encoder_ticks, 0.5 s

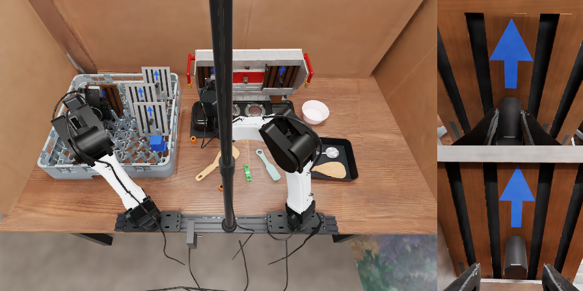R joints 45 112 67 31 42 9, 461 41 228, 99 3 -12, 4 -100 1, 41. L joints 37 115 65 19 29 20, 466 507 120, 89 6 -45, 5 -100 -3, 16. Camera -196 12 880, 52 1 -86, 1 -100 -1
2555,3318,2805,2406,2529,2149,41,2473,3359,2787,2260,2383,2273,16

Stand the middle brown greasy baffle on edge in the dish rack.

2538,3347,2840,2407,2529,2143,42,2469,3359,2784,2258,2394,2269,0
